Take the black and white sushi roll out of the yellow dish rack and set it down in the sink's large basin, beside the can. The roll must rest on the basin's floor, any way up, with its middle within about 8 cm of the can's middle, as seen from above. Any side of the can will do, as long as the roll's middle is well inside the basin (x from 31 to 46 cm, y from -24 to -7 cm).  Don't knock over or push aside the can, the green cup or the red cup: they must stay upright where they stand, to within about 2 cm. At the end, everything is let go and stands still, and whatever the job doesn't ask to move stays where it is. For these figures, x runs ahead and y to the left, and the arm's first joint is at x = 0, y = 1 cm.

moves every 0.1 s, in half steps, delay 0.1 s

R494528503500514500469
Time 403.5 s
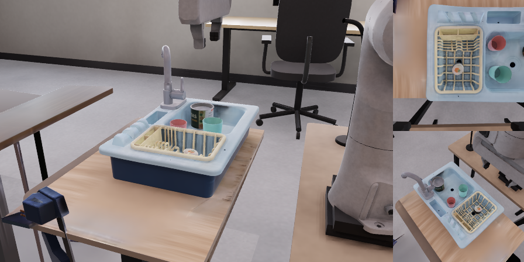C523 R509531425502600499532500595078e616443390

R486554504502528501470
R481576505502528501487
R480574502502522501509
R481568505499522502500
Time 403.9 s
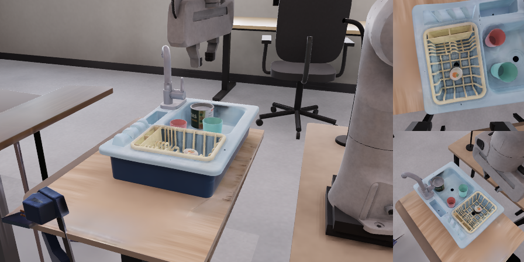C523 R507542426502600499548499588046e609441391

R487544502499514502500
R489546503502512501500
R487554502502518501500
R486576504502522501500
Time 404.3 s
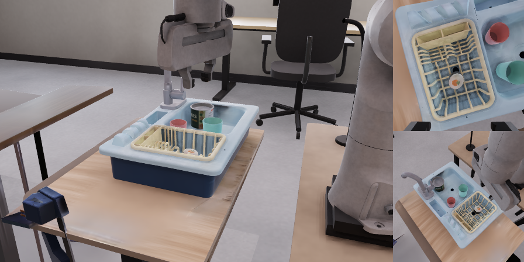C523 R504553426501600499559500581047e598438394

R488552505500514500500
R490544501502512501500
R490546501501516503500
R492560502499516502500
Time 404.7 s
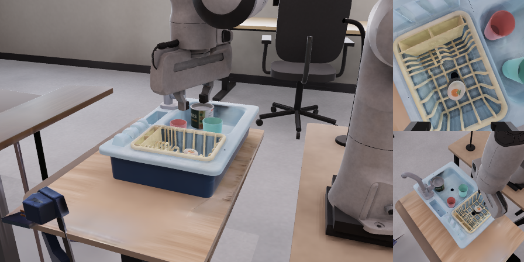C523 R502564427501600500568500573047e586437398

R494550503500514500500
R493524500502508501500
R494520499502508501500
R497522501500510500500
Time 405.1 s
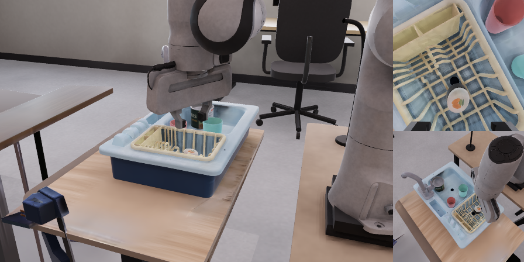C523 R501573427500600500575500566047e575438402

R499524502500510500500
R497518501502508501500
R497514501502506501500
R497516501500508500500
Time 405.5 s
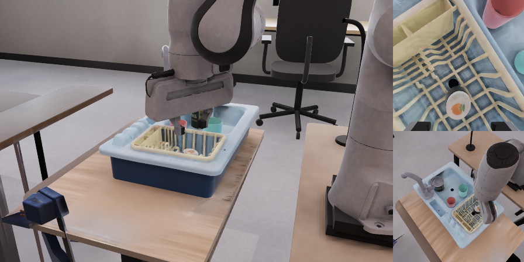C523 R501577427500600500579500561047e571439404

R497516501500508500500
R497516501500506500500
R497508501
hold
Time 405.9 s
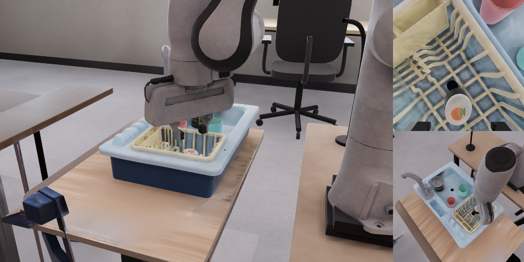C523 R501580427500600499582500557047e568439405

hold
hold
hold
R498518499
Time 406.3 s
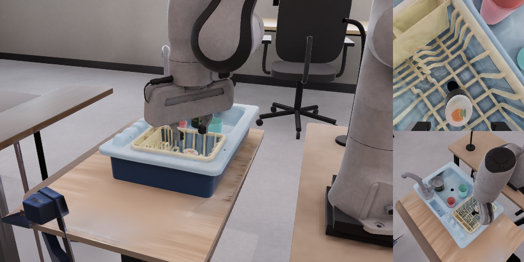C523 R501580427500600500582500557047e567440406

R497536498
R496532500
R496524502
R499516502
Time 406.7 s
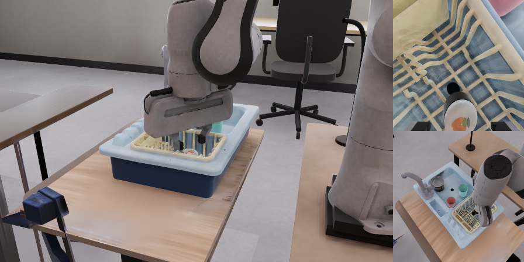C523 R501585427500600499582500557047e561442409

R500524500
R499524502
R496512502
R498510499
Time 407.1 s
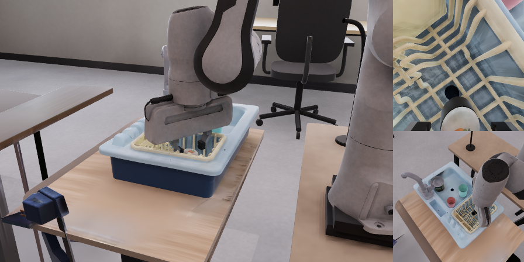C523 R501589427500600499582500557047e557443411

R498512499
R500518500
R499516502
R497510501
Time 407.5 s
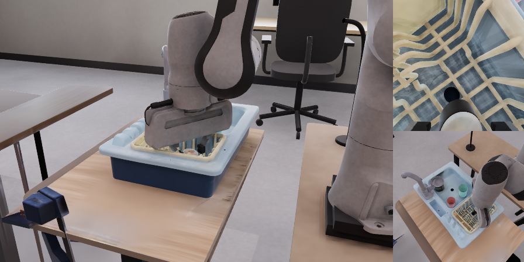C523 R501592427500600499582500557047e555444412

R497502501502500501495
R499500502502500501495
R500500500500500500495
R503500499500500500495
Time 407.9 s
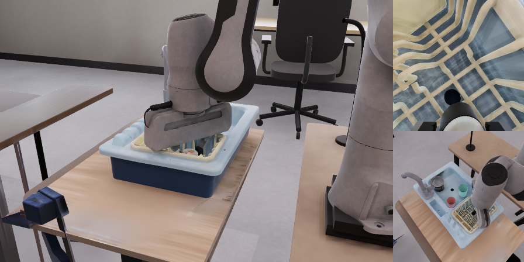C523 R500592427500600500582500557038e554445412

R500500500500500500495
R500500500500500500495
R500500500500500500495
R500500500500500500495
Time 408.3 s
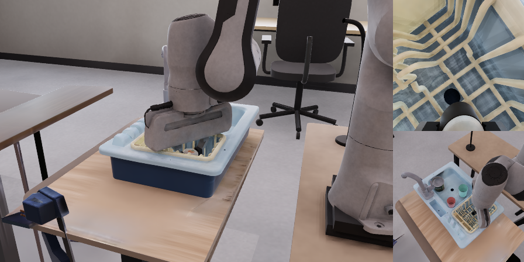C523 R500592427500600500582500557032e554445412

R500500500500500500495
R500500500500500500495
R500500500500500500495
R500500500500500500495
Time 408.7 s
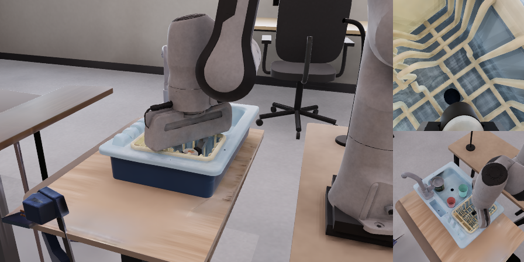C523 R500592427500600500582500557030e554445412

R500500500500500500508
R500482500
R500464500
R504440505
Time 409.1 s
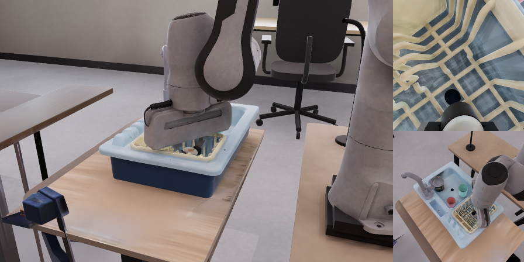C523 R500589427500600500582500557030e558443410

R507432511
R513440522
R513450526
R510476518
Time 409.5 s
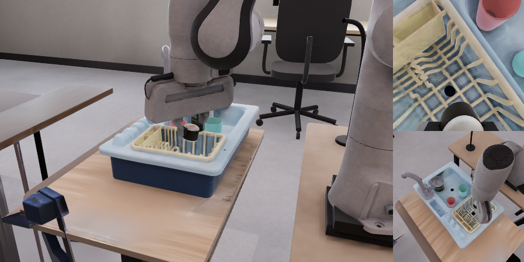C523 R502577431500600500582500557030e570439405

R503494506
R501504498
hold
hold
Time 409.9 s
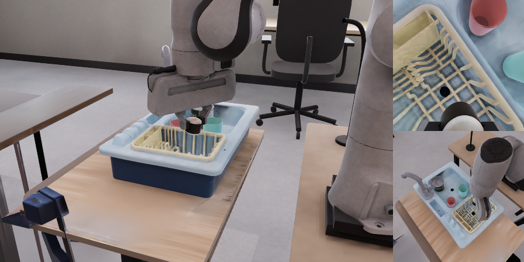C523 R502576432500600500582500558030e573438404

hold
R506488517
R512474535500504500500
R520468556
R524472561
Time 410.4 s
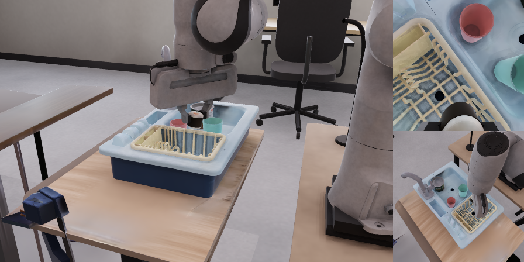C523 R503572436500600500583500556030e575438404

R521484552
R520488553500502500500
R521492559
R522494557501502498500
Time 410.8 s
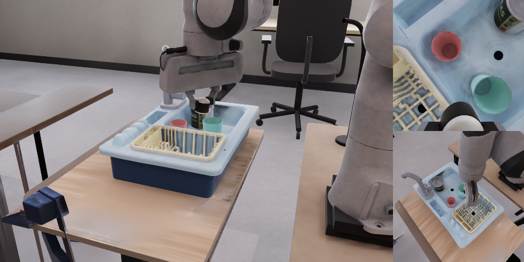C523 R508569450499600500584501555030e579438405

R522502557
R518508560501502498500
R519510558
R519516558
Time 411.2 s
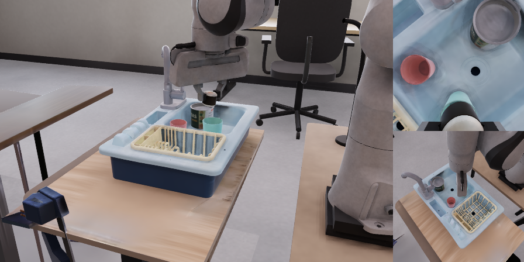C523 R512569460500600500585500553030e578438408

R517524554500500500500
R519526555
R515536549498502499500
R512544539
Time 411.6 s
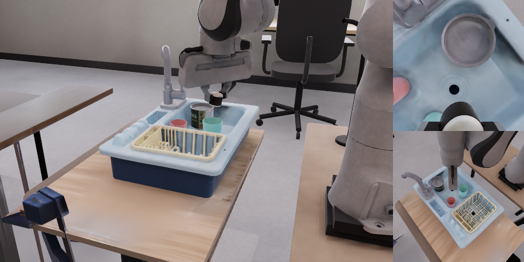C523 R516574471500600500585500552030e572440414

R511544537500502500500
R508544526
R502540513
R502542508
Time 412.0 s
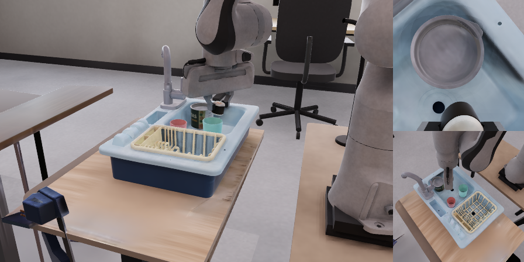C523 R518583477500600500586500551030e565443422

R503536511
R502524508
R500518504
R499518502
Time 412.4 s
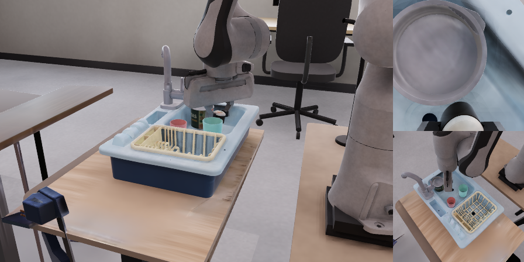C523 R518589479500600500586500551030e559447426

R499516502
R501516503
R502514501
R500516500
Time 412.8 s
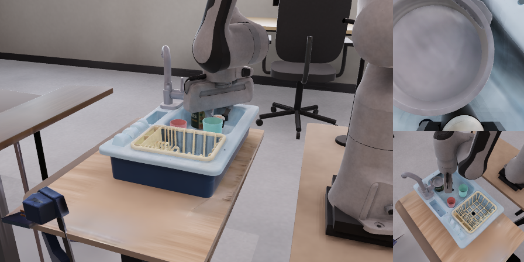C523 R518593479500600500586500551030e557448428

R499510502
R499504502
hold
hold
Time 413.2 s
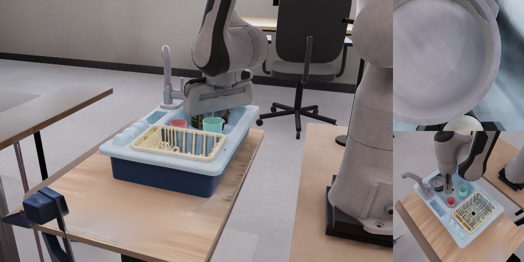C523 R518594479500600500586500551030e556449429

hold
R502500501500500500517
R500500500500502500517
R500500500500500500510
hold
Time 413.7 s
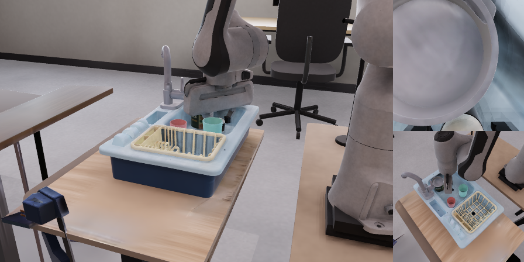C523 R518594479500600500586500551047e556449429

hold
hold
R500476500
R500450500
R501412498
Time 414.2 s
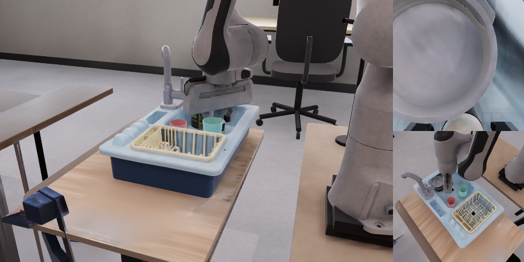C523 R518589479500600500586500551047e560447426

R504396498
R504396498
R504404498
R502448497
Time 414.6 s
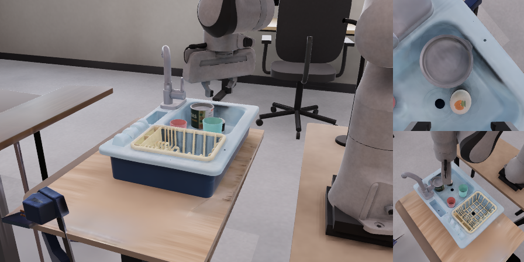C523 R518568479499600500586500551047e573440416

R501486498
R500512500
R499506502
hold
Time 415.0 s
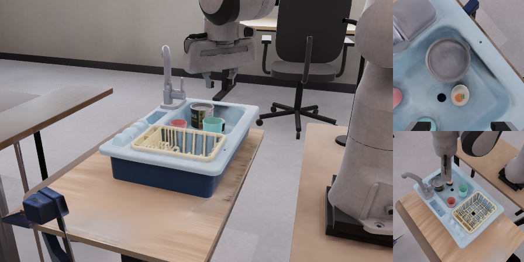C523 R518567479500600500586500551047e576439413

hold
hold
hold
hold
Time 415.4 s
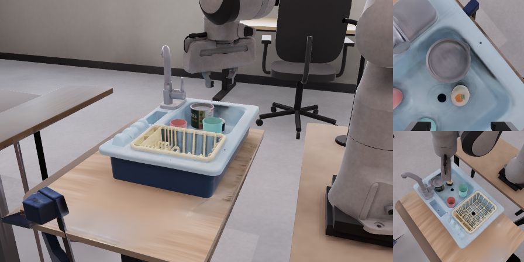C523 R518566479500600500586500551047e577439413

hold
hold
hold
hold
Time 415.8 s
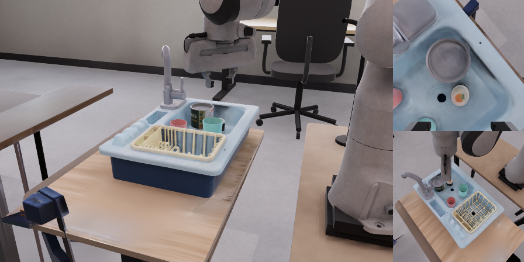C523 R518566479500600500586500551047e577439413

hold
hold
hold
hold
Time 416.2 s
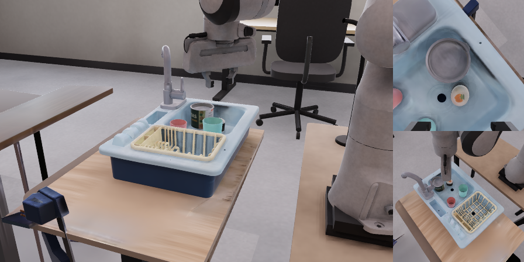C523 R518566479500600500586500551047e577439413

hold
hold
hold
hold
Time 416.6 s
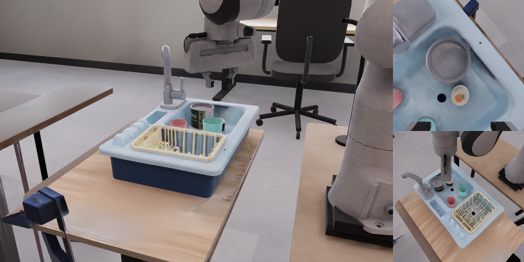C523 R518566479500600500586500551047e577439413

done
